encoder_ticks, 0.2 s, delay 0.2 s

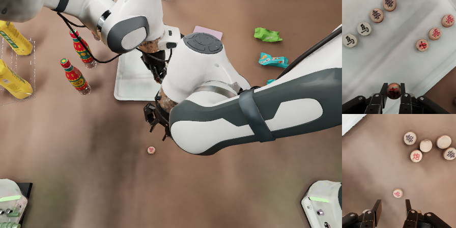R joints 56 17 12 -128 21 153 78, 202 25 106, -15 25 -96, -54 -83 -13, 42. L joints -34 35 -14 -104 4 140 -7, 434 32 64, -6 -9 -99, -66 -74 11, 24. Camera 0 0 700, 41 -2 -91, 0 -100 2
2680,2242,2180,588,2292,3785,2939,42,1657,2446,1883,859,2097,3642,1969,24

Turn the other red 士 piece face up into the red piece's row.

2768,2330,2135,669,2094,3751,2946,41,1608,2549,1904,969,2205,3612,2090,0
